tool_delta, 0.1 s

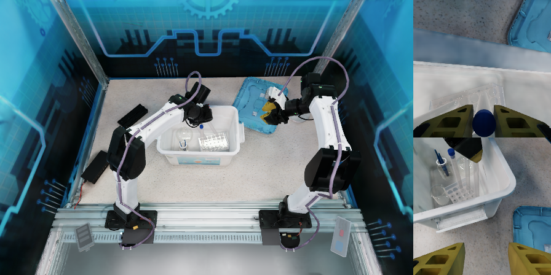R 217 707 510, -75 62 24, 31 1 95, 33. L -5 808 558, 33 86 38, 92 -39 8, 14. Camera 959, 0 87 50, 100 0 0

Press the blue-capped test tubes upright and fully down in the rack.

R500500500500500500501 L500496498504501500494
